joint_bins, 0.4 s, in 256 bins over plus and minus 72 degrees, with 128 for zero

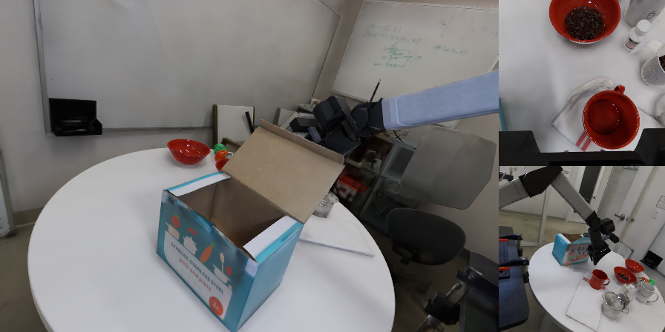R joints -12 143 112 -25 -1 -1, 557 -116 140, 54 -10 -84, -18 -98 0, 37. Camera 321 420 419, 56 -72 -40, -70 -68 24

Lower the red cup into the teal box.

128 147 150 125 128 128 126
